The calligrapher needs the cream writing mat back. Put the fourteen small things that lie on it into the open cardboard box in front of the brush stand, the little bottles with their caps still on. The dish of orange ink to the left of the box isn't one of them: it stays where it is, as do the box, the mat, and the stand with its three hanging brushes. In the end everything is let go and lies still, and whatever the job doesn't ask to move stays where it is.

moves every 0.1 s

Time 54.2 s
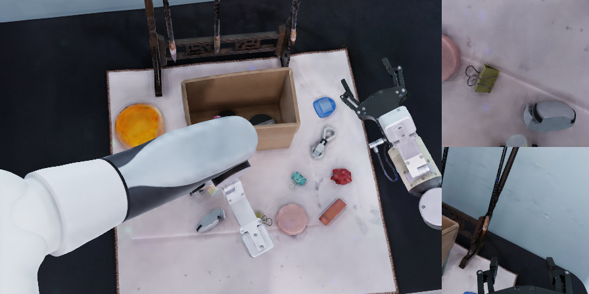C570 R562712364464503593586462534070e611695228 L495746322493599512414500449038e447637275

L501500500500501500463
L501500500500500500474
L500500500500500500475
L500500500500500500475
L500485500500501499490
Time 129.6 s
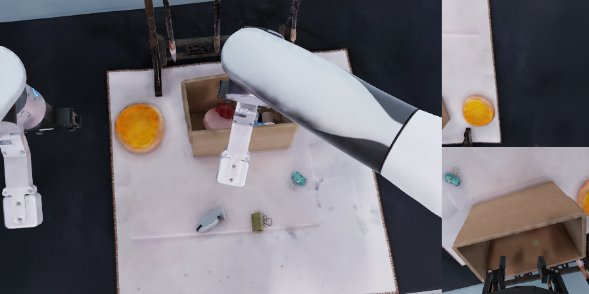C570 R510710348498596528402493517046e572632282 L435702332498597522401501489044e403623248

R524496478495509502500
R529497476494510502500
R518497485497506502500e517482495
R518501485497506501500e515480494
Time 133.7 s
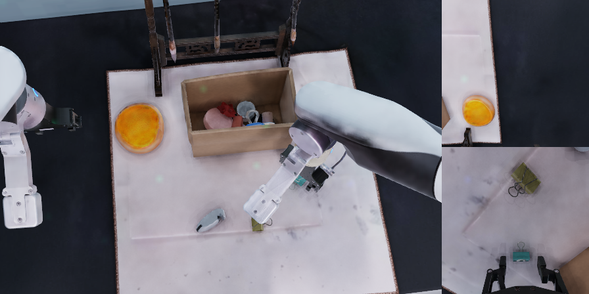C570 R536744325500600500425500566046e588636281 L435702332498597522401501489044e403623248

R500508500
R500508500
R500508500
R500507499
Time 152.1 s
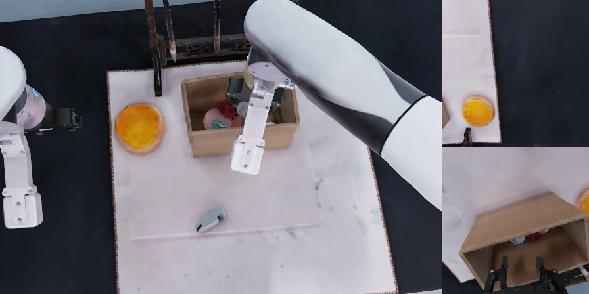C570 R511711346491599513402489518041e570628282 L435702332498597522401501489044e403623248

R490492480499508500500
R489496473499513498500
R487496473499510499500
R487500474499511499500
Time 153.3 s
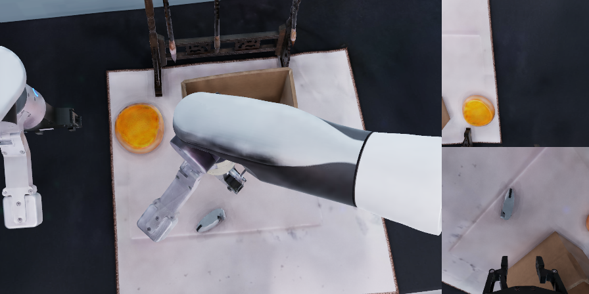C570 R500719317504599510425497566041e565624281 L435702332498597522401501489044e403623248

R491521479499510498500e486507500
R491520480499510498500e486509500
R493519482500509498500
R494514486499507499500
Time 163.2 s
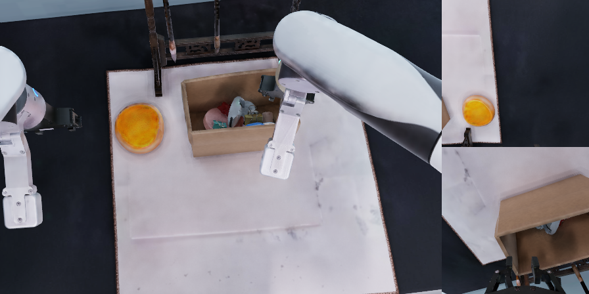C570 R528708348498597523402494520028e583622280 L435702332498597522401501489044e403623248

R537494493500498499500
R537492493500497499500
R536490493499497499500
R535488493499497500500
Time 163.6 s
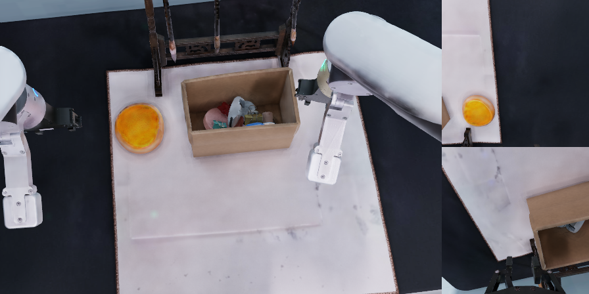C570 R542705346499598522401495516028e594618276 L435702332498597522401501489044e403623248

R532487494
R521491496500499500500
R517493497
R516493497500498499500
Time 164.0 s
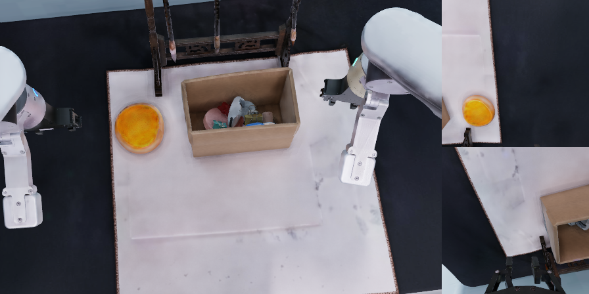C570 R550702344498598522401495514028e602616273 L435702332498597522401501489044e403623248

R517493497
R513494497
R511496498
R509496499500499499500
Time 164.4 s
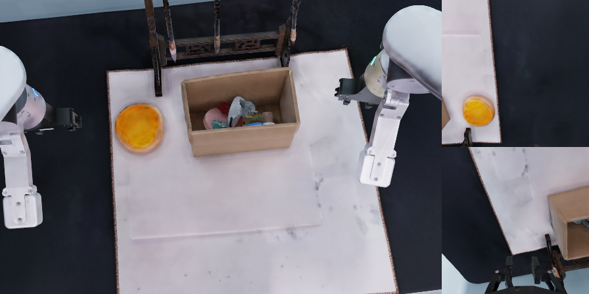C570 R555699343498598522401496513028e605615271 L435702332498597522401501489044e403623248

R508497498
R508497498
R508497498
R508497499500499500500e503494496
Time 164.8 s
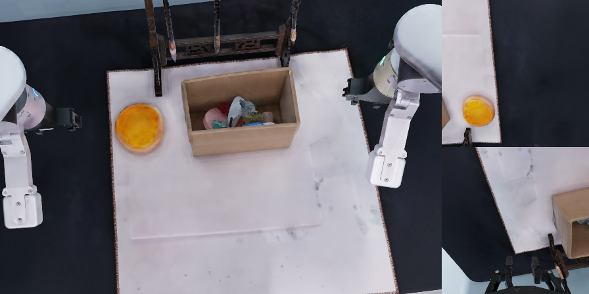C570 R557698343499598522401496512028e607615270 L435702332498597522401501489044e403623248

R505499499e501494497
R503499500
hold
hold
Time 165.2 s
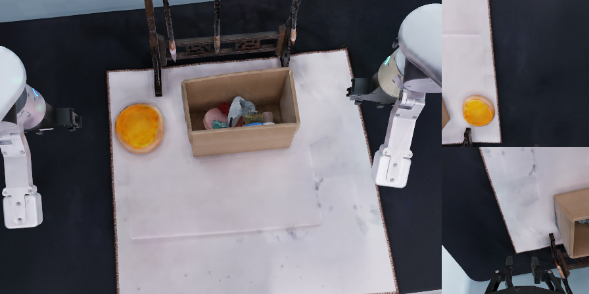C570 R559698343499598522401496511028e607613269 L435702332498597522401501489044e403623248

hold
hold
hold
hold
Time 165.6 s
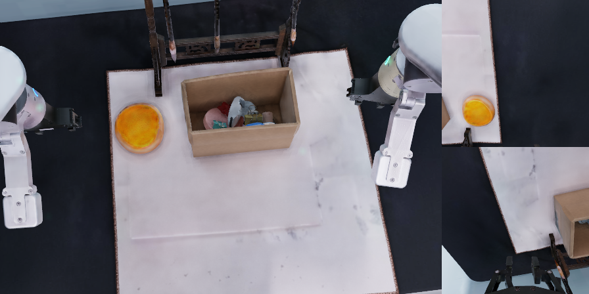C570 R559698343499598522401496511028e607613269 L435702332498597522401501489044e403623248

hold
hold
hold
hold
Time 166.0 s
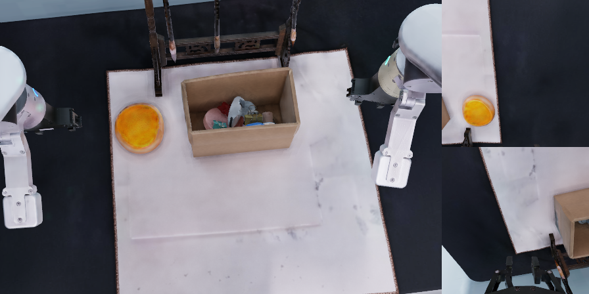C570 R559698343498598522401496511028e607613269 L435702332498597522401501489044e403623248

hold
hold
hold
hold
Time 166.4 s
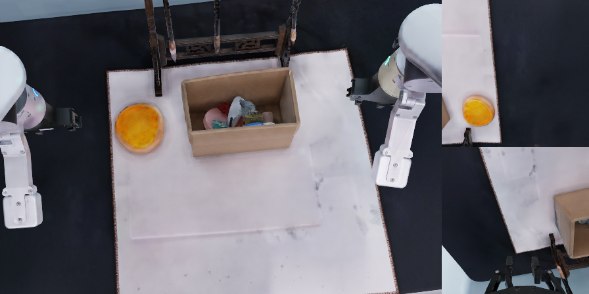C570 R559698343498598522401496511028e607613269 L435702332498597522401501489044e403623248

done
